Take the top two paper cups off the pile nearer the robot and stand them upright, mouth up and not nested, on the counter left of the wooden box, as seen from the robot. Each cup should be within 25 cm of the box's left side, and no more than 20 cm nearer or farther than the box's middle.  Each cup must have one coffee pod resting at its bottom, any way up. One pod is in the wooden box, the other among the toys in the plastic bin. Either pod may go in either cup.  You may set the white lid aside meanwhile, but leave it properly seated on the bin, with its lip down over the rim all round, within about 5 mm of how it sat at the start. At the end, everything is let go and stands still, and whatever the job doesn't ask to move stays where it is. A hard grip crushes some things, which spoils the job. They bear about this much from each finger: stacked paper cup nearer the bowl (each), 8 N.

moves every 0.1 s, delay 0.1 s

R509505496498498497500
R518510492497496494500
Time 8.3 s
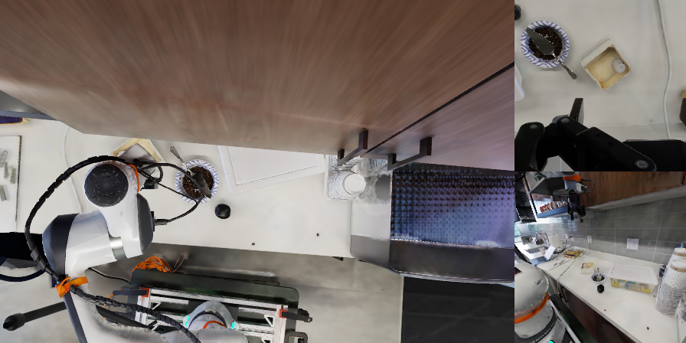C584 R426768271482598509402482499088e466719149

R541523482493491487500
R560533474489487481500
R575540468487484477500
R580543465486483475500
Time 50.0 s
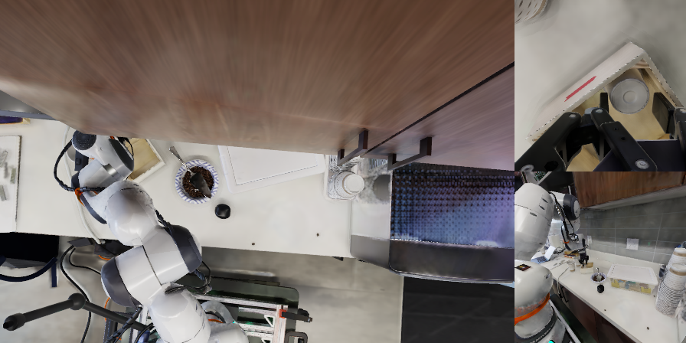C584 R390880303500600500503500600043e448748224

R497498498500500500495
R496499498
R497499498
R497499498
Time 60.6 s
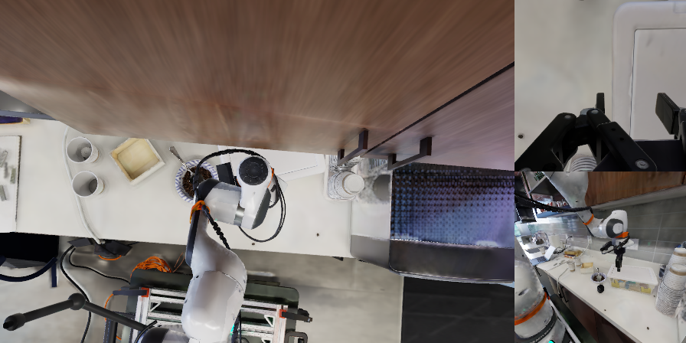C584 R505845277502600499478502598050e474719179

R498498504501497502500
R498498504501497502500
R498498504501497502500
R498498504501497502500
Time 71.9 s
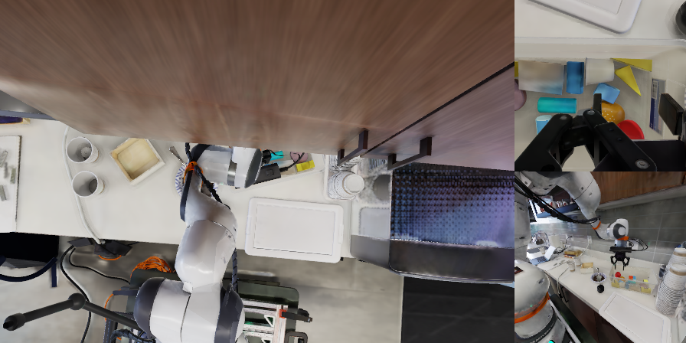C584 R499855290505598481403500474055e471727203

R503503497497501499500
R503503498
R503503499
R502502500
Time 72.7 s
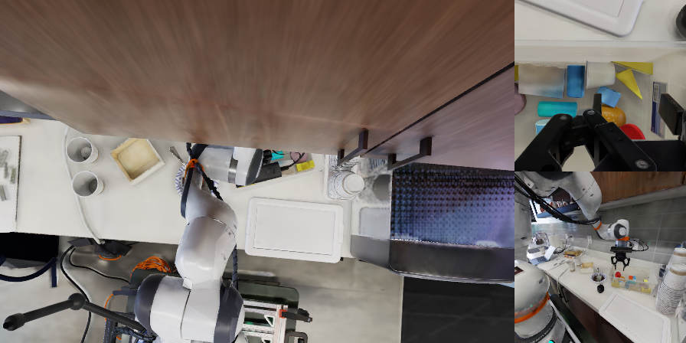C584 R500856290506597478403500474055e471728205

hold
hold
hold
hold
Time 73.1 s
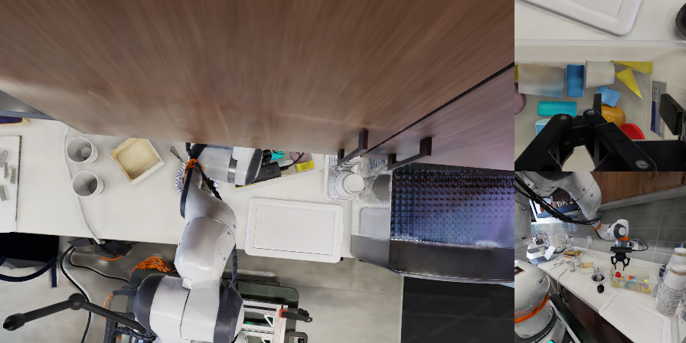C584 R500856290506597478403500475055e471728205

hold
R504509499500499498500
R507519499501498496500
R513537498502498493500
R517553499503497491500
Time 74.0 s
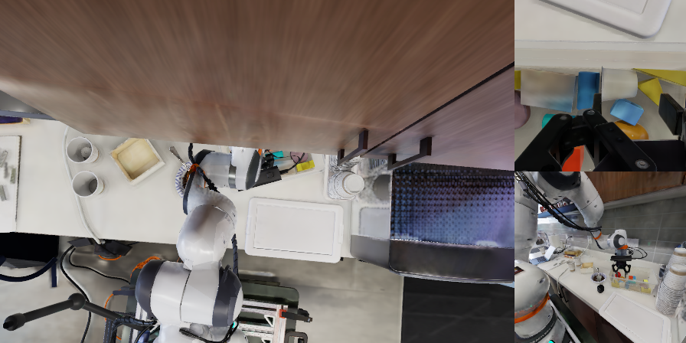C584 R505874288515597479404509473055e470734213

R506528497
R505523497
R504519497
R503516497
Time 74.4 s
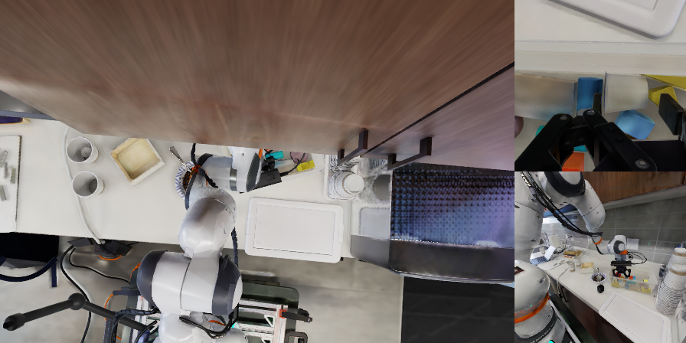C584 R506880287517596479404511472055e470737217

R503512498
R502508499
R501506499
R500505499
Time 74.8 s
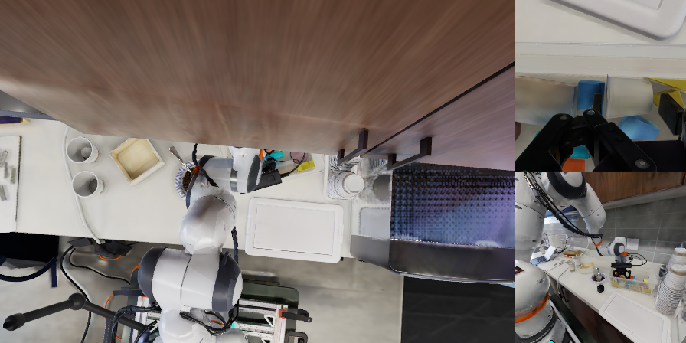C584 R507882287517596479405511472055e470738218

R500504499
R500504499
R500504499
R499503499
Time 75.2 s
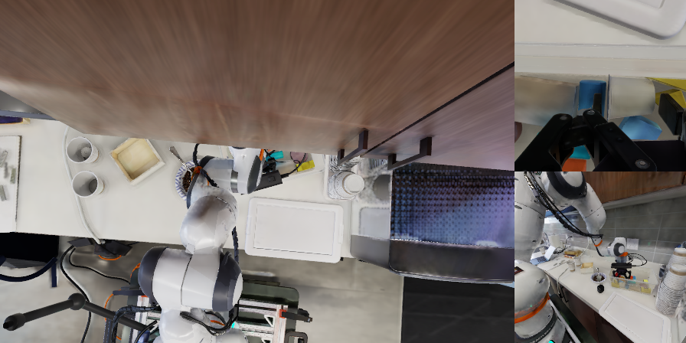C584 R508883287517597480404511473055e470738218

R498502500
R498500500
R498500500
R497500499
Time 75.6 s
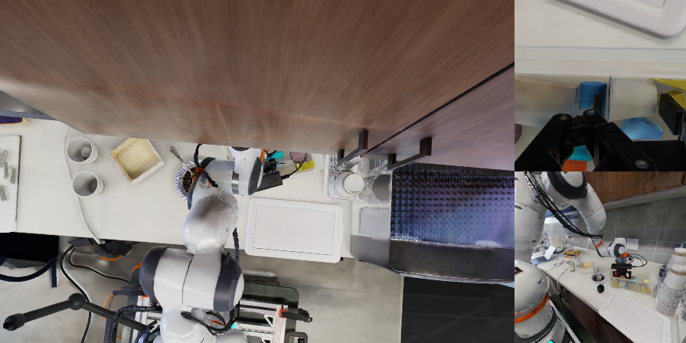C584 R508883287517597481404511473055e470738218

R498500499
hold
hold
hold
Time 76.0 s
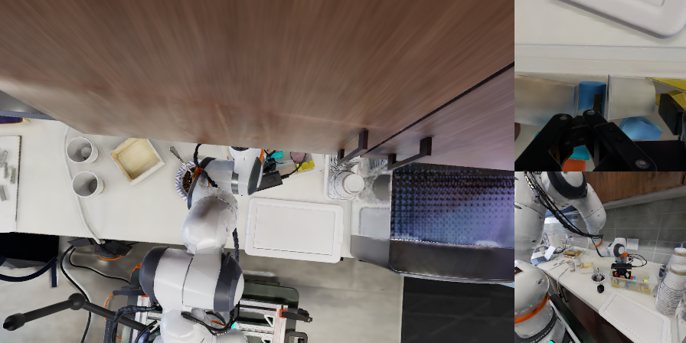C584 R507883287517597481405511472055e471738218

hold
R499500499500500500460
R499500499500500500460
R499493500500500500460
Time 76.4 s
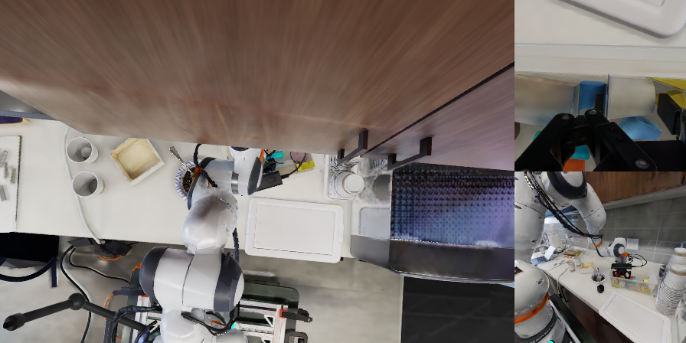C584 R507883287517597481405511472043e471738218

R500487500500500500460
R498470504500500500461
R495454508500500500461
R493434509499500500461
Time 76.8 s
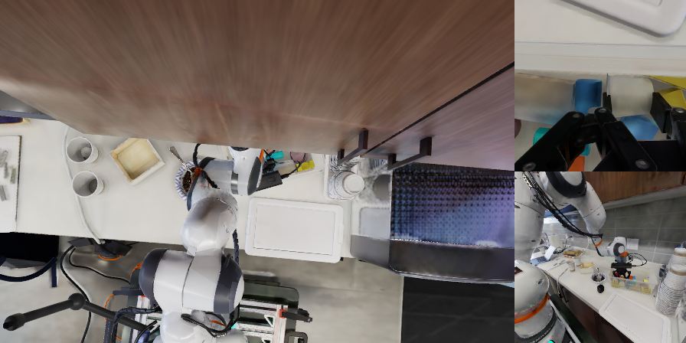C584 R507881288516597482405511472039e471736216

R493420510
R493411509
R494407508
R475420503500505497490
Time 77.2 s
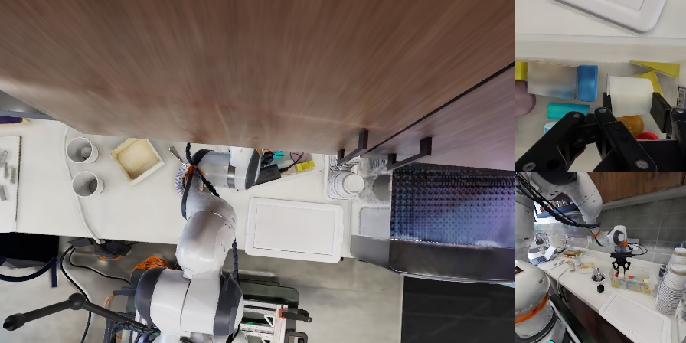C584 R503858291514597482404508472039e470729205

R457434500501510497490
R434459496502517496490
R420478493502521496490
R413492489503525497490
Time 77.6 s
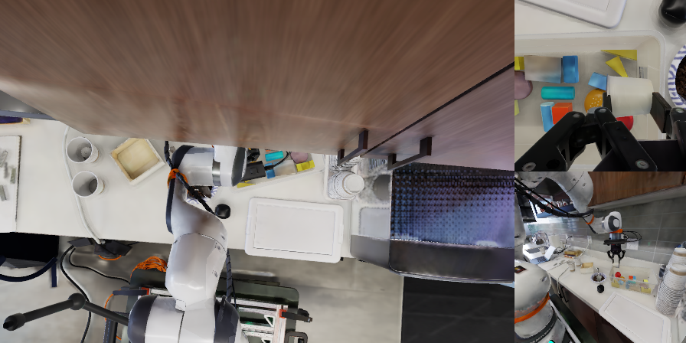C584 R486842292512598484402509483039e469724195

R412497487503528498490
R412498487504531499490
R413496489506533499490
R413496491507534500490
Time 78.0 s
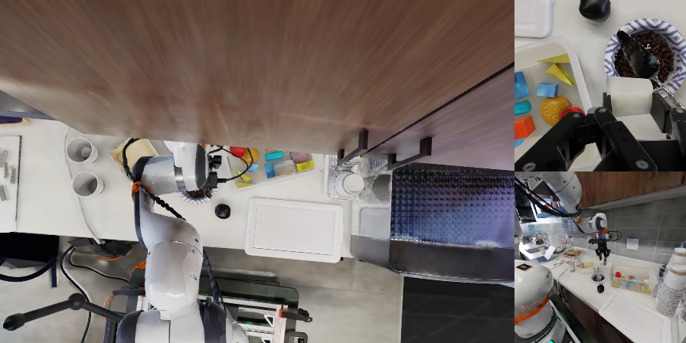C584 R461843288509598484401510506039e465723192

R412496492508534500490
R412497492508534500490
R411497493507535500490
R411498493507534500490
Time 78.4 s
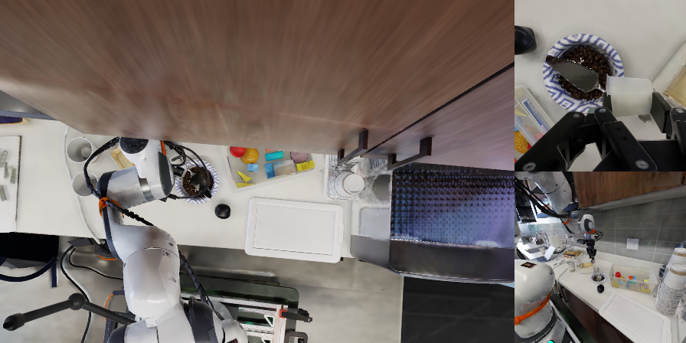C584 R429844284504599490409508541039e460722190

R411499494507533500490
R411502496506531500490
R410504498505530500490
R408506502504527500490
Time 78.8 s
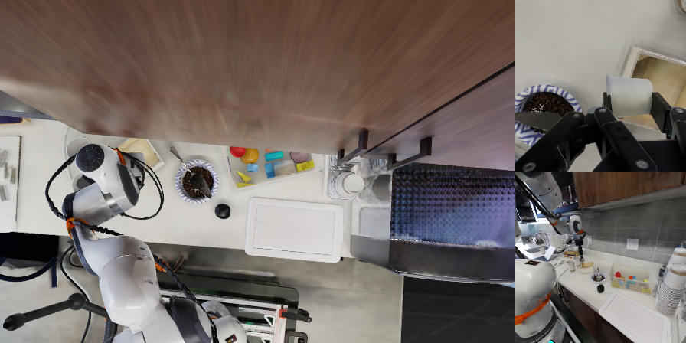C584 R405843280501600495423504564039e455723189

R407507504504523500490
R413508507503517499490
R420508509502513498490
R440507511502509497490
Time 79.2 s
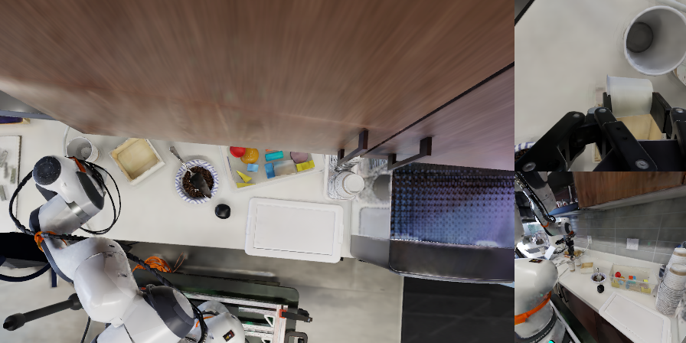C584 R378844276498600498437500578039e447726193

R457506513501507497490
R477504513500505497490
R490501512500504496490
R497499510500503496490
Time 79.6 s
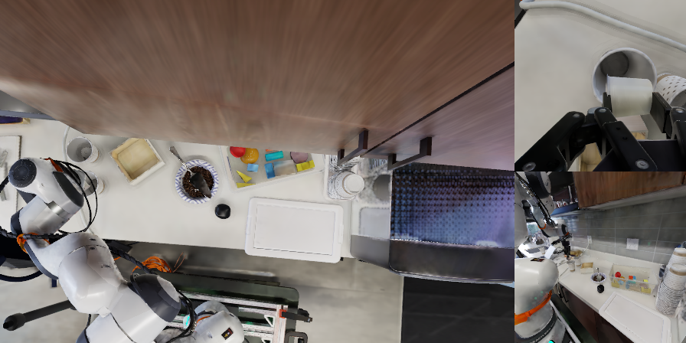C584 R364846276497600499441499581039e441730197

R499498508500503496490
R500499507500502496490
R500499506500502496490
R499500506500502497490
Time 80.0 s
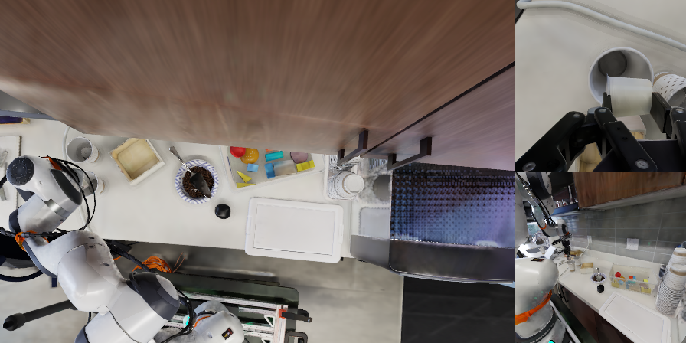C584 R364846277499600499442500581039e440730198

R499501504
R499501503
hold
hold
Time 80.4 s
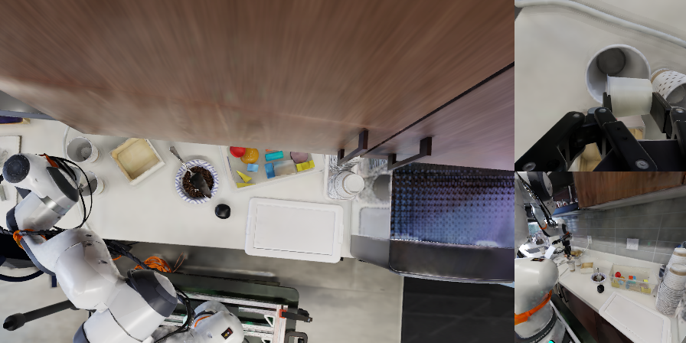C584 R364846278500600499443501582039e439731199

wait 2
R501499499
R501499499
R501499499
R501499499
R501499499
R501509498
R501519497
R501534496
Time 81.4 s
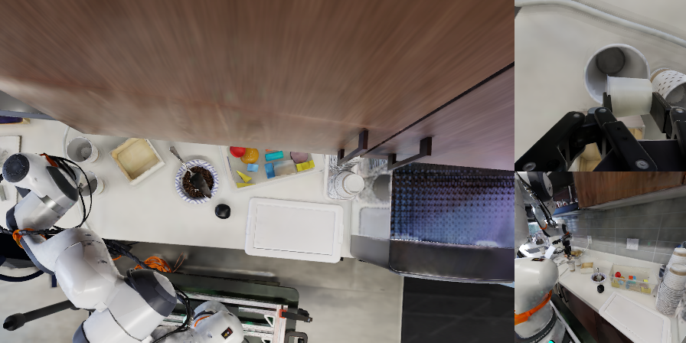C584 R364847278501600499443501582039e438732200

R500548497
R499554499
R498556500
R498547501
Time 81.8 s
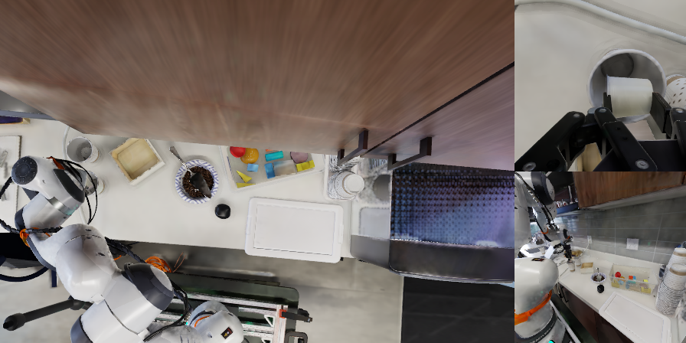C584 R365860277501600498443502582039e436735203

R498537502
R498527502
R498520502
R498512502
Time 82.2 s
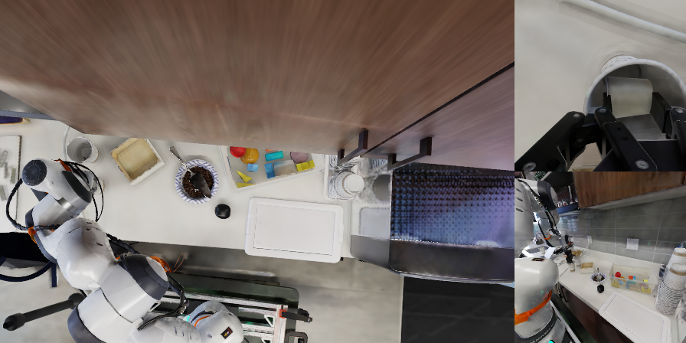C584 R365870277502600498442503582039e433739206

R498507502
R498504502
R498503502
R499504500
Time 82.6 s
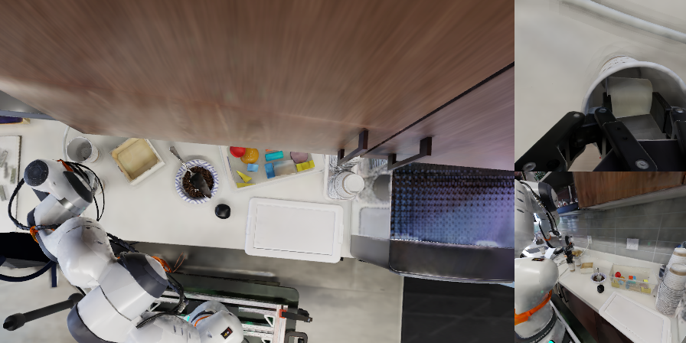C584 R364871278501600499443502582039e432740207

R500504499
R501503499
hold
hold
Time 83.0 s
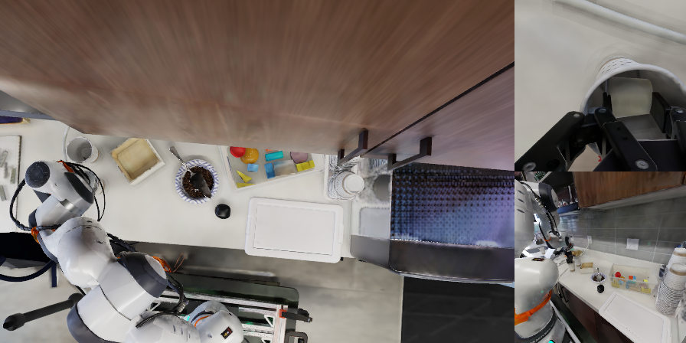C584 R364872278500600499443501582039e432740207

hold
hold
R500499500500500500514
R500499500500500500509
R500489500500500500509
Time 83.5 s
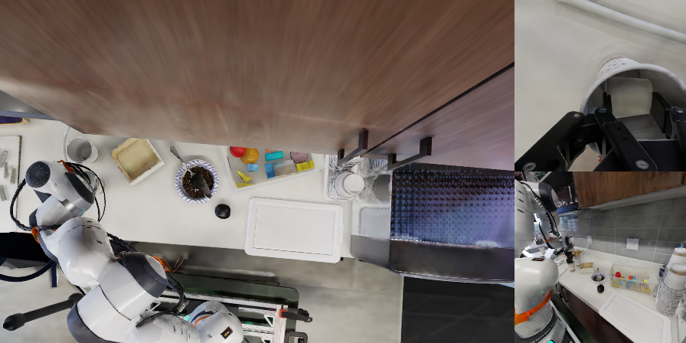C584 R364872278500600499443501582044e432740207

R500479500
R500459500
R501443498
R514433495499501499500
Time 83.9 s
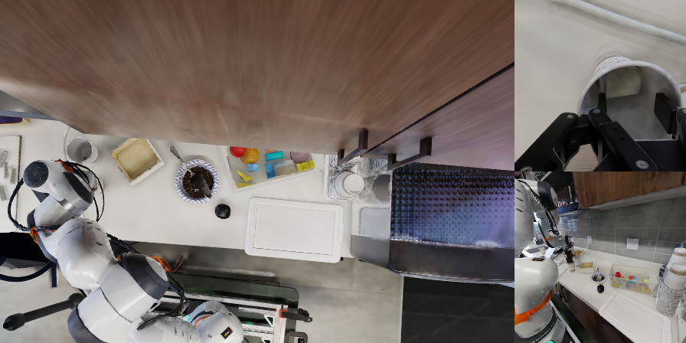C584 R364867278500600501443499582047e434738205

R526431493498502499500
R551451488498505499500
R574474483497507500500
R590493478497509500505
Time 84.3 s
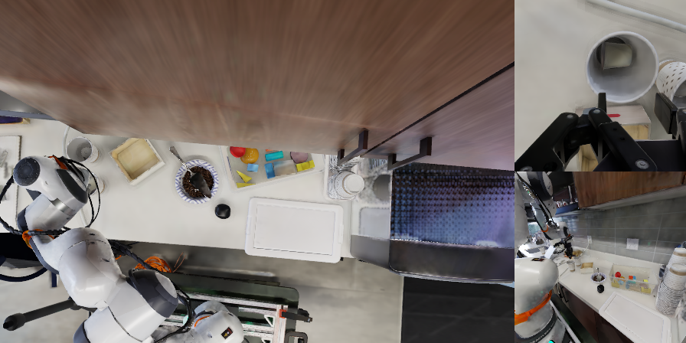C584 R371850280501600502446499584047e441730198

R595502474497510501505
R592503472498510502500
R589502470499511503500
R587500468499511504500
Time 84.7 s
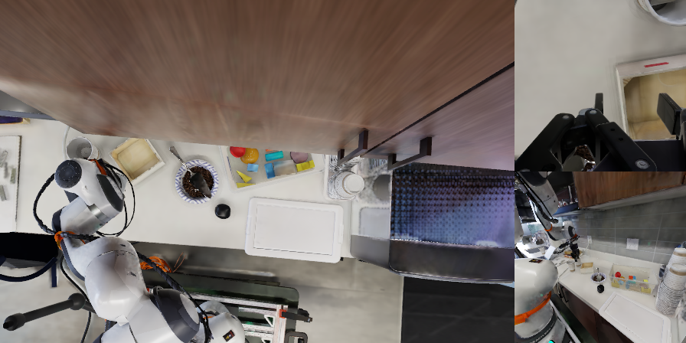C584 R402852276504600500458501591052e453723189

R586500467499512504500
R585500467500512504500
R583501467500512504500
R582501466501512503500
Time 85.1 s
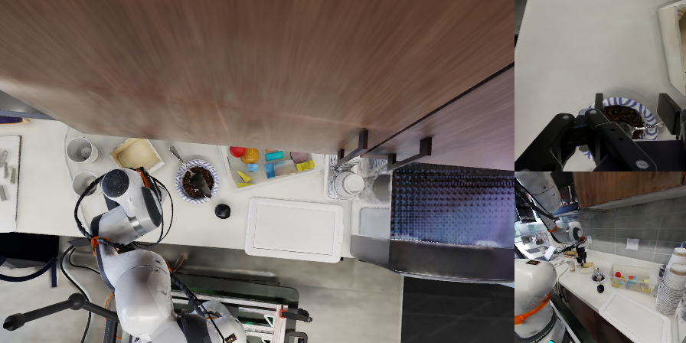C584 R426854269503600499470502595052e462720181

R582502466501512503500
R582502466502512502500
R583503466502511502500
R582503465502511501500
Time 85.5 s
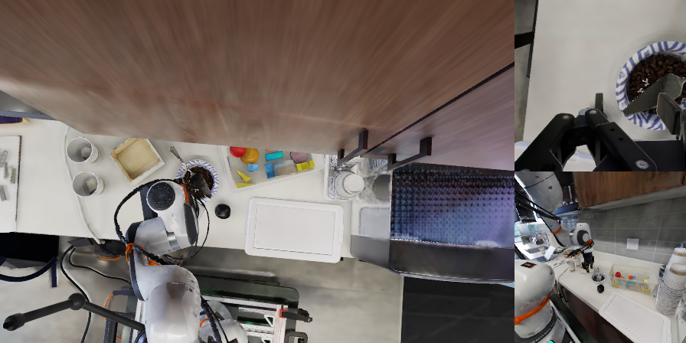C584 R452857261501600498485502599052e470718172

R582504464502511501500
R581505464502510501500
R580506463502509501500
R579507462502508501500
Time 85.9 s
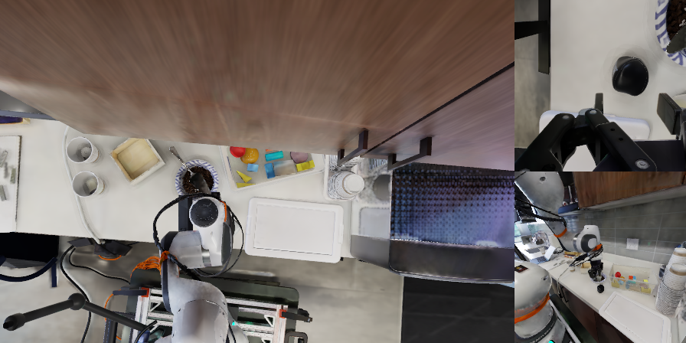C584 R480861249501600498501502600052e475718163

R579508462502507501500
R578510461502505501500
R578511460502503500500
R577514458
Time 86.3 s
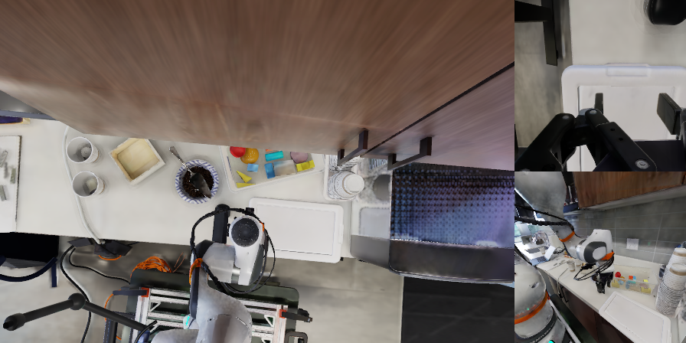C584 R504864238500600499509501600052e477718159

R577518456
R572520458
R567521460
R553517470498498499500
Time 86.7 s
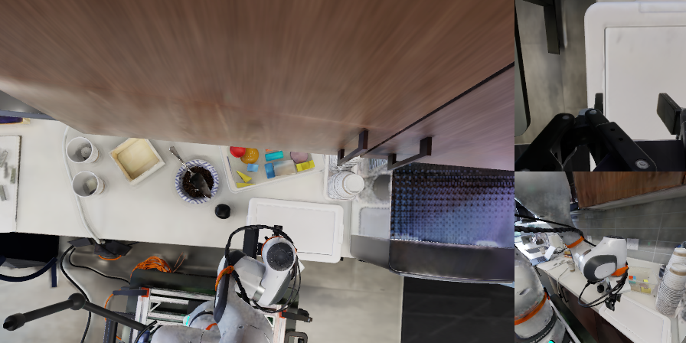C584 R523869225499600501510499599052e480718160

R542513479498498499500
R529507490
R520503496
R515501500
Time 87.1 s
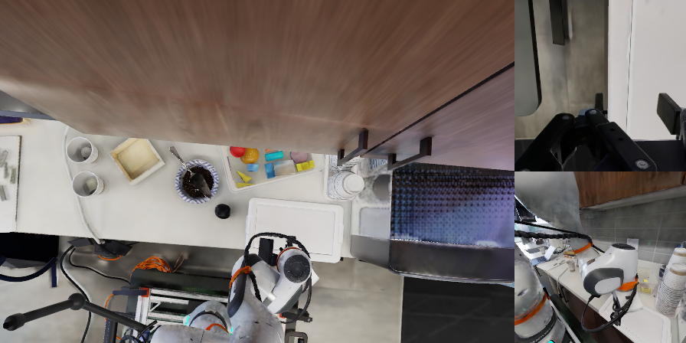C584 R531873219500600500510500600052e483719165

R512499501
R511498502
R511498502
R510499501
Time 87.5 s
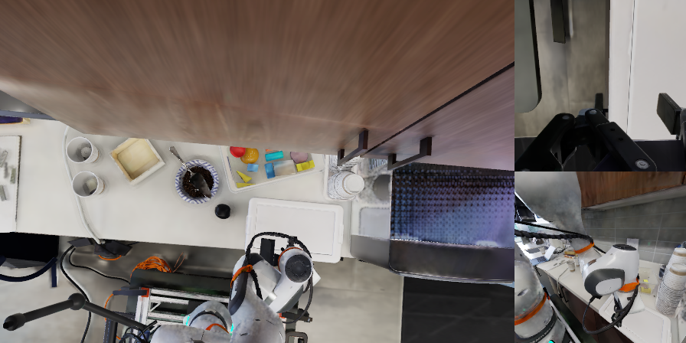C584 R532873220500600500509500600052e483719166

R507500500
R503500499
hold
hold
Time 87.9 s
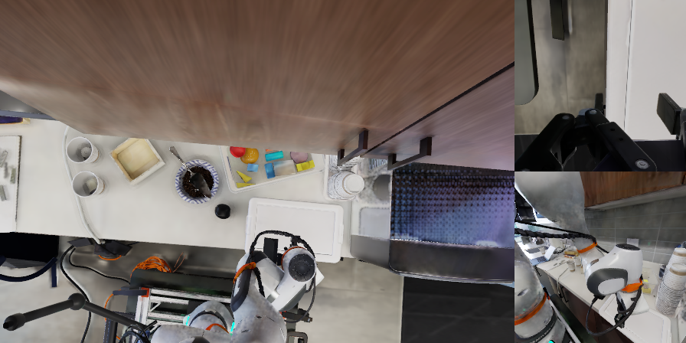C584 R534873220500600500509500600052e483719168

hold
R498499499
R498499499
hold
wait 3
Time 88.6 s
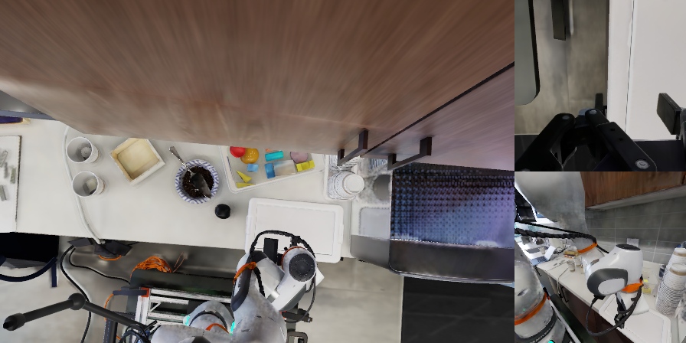C584 R534873220500600499509501600052e483719168

hold
R501506500
R502513500
R504522499
R507529498
R510534496499499497500
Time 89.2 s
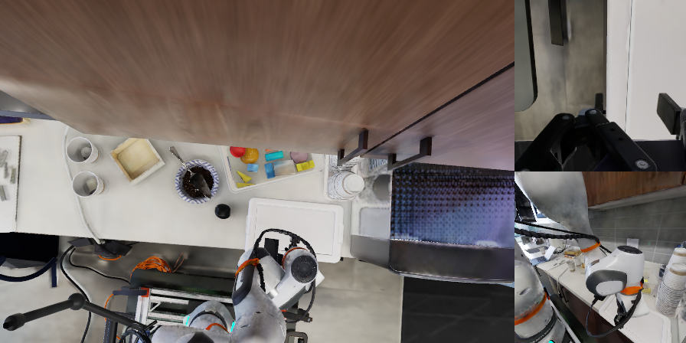C584 R533875220497600502510499600052e484719172

R513535494497499496500
R514533494496498495500
R515531494496498495500
R514526494496499496500
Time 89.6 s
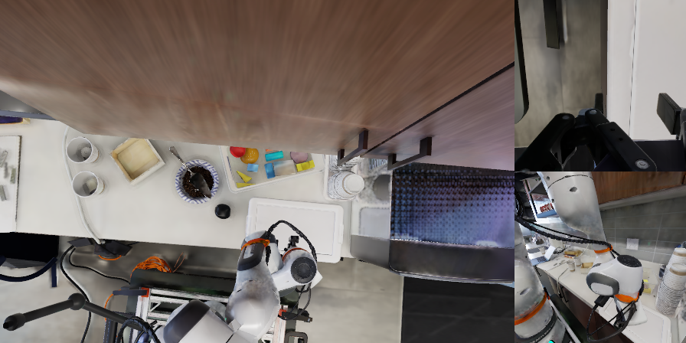C584 R533884220497600502509498600052e485723187

R513521494497500497500
R512514495497500497500
R510509495498500497500
R509506496498500496500
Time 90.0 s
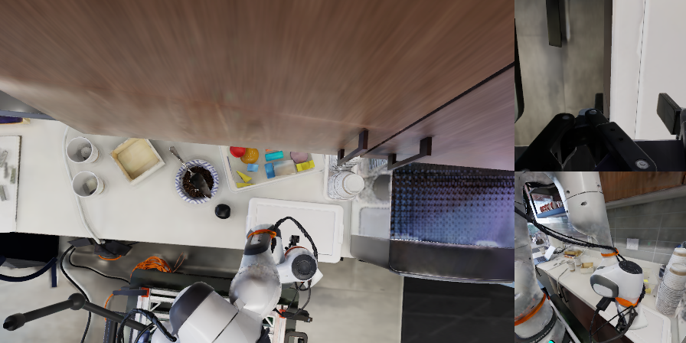C584 R535888220497600501509500600052e487725194

R508505496499500496500
R507505495499500496500
R507505495499500497500
R506505494
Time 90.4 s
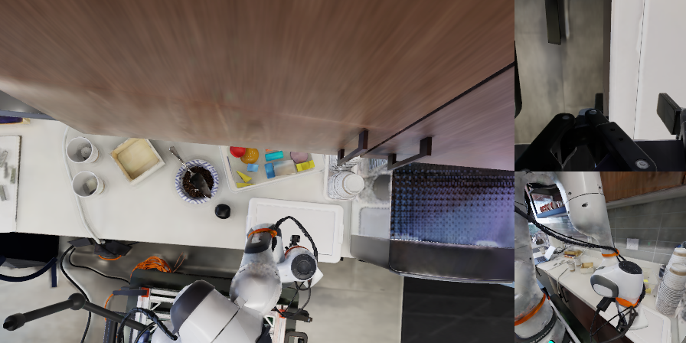C584 R535888220498600501508499600052e487726195

R504503496
R503502499
hold
hold
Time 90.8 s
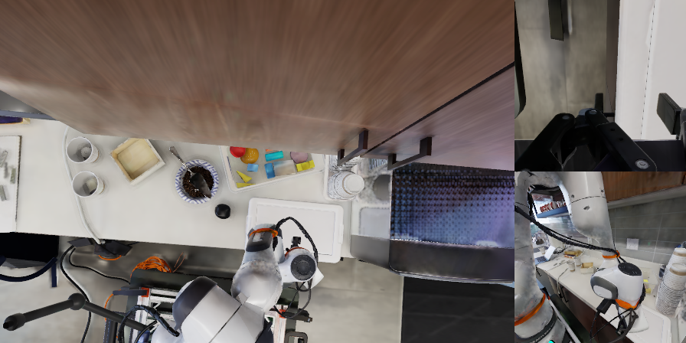C584 R537889218500600500508500600052e488727196

hold
hold
hold
hold
R499499500500500500460
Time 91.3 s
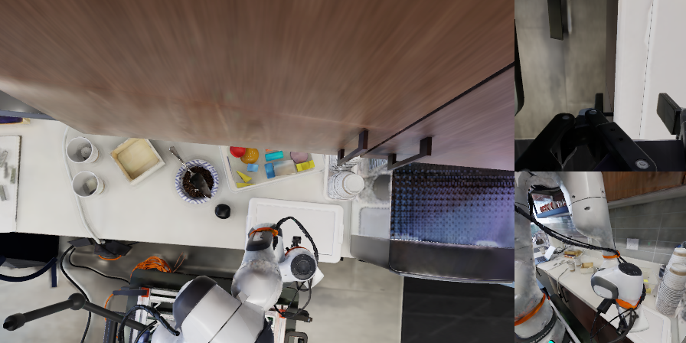C584 R537889219500600500508500600052e488727196

R499499500500500500460
R499492498500500500460
R499485496500500500460
R498476495500500500470
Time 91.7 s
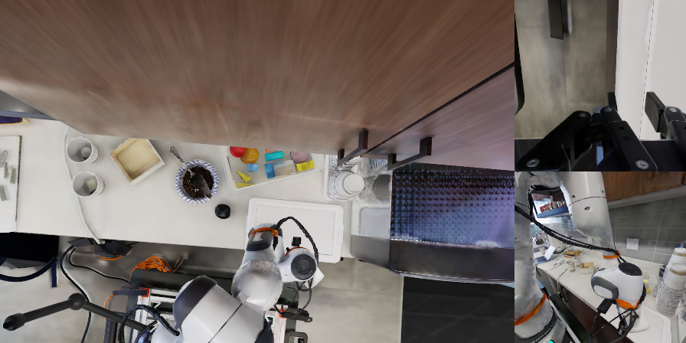C584 R538888218501600499507501600024e487726195

R492469494501501501476
R486465496502502503476
R481465497503503504476
R478459497504504504490
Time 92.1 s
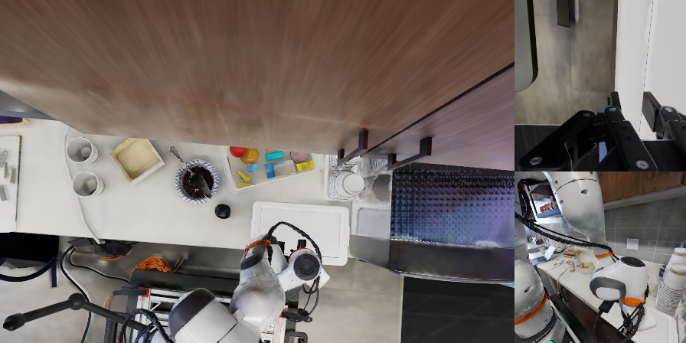C584 R542881216504600496506504600024e485722184

R479452497504504504490
R481444496505504504490
R485438495505504503490
R478437499504505501490
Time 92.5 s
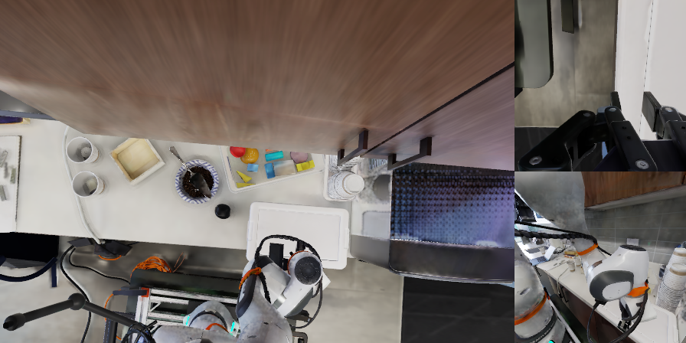C584 R539870215501600496507504600024e483719163

R471439503503505500490
R454451513502506500490
R442464520501507500490e473519437
R437476530501506500490
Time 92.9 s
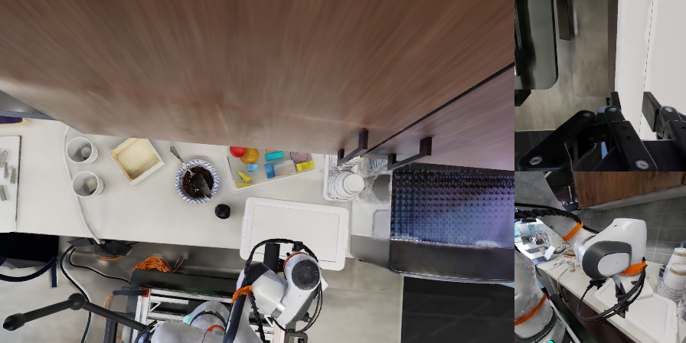C584 R530852219500600499512501599024e474721140

R437484538500505500490
R446491552500500500490
R456496561499497501490
R472500570498492500490
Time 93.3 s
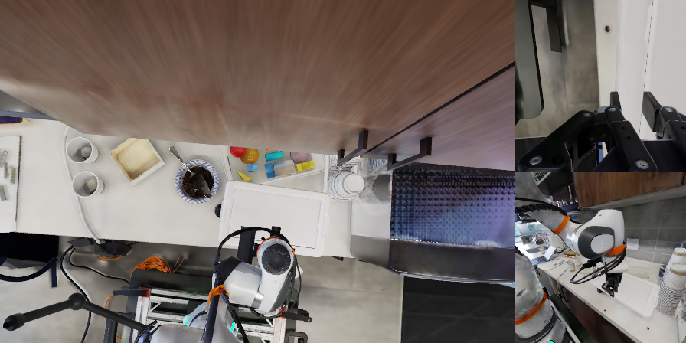C584 R515848230500600502512498599024e473723136

R488503578497489499490
R506507582495484498490
R519510584493480497490
R530513580493479496490
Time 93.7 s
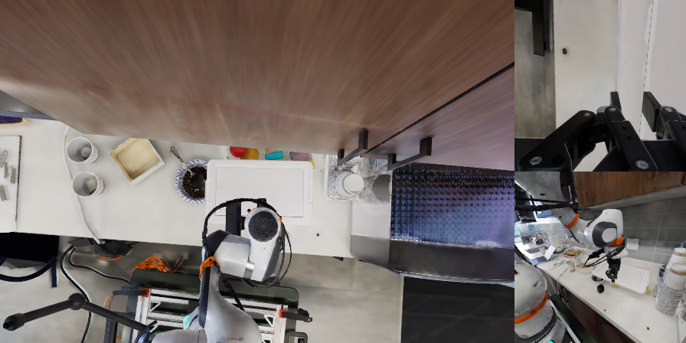C584 R508846255499600502496498600024e478719156

R536515577493479495490
R535518567494484495490
R531520559495489496490
R524519545496494497490
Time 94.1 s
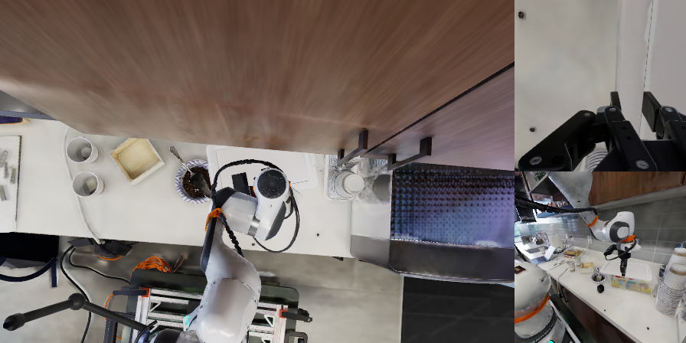C584 R515849273501600499479501598024e477719179

R519516535497497497490
R513510522497499498490
R507505512
R503502506
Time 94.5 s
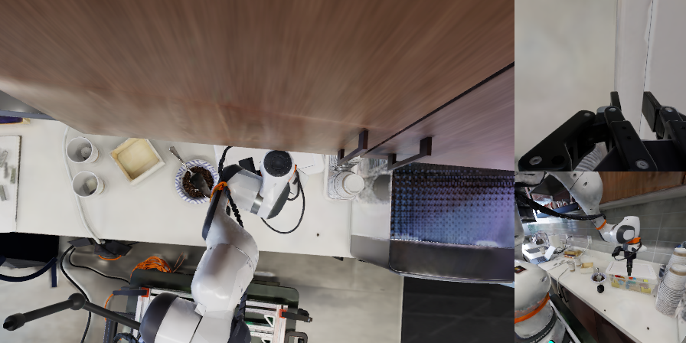C584 R521854283504600497476504597025e475723193

R500500502
hold
hold
hold
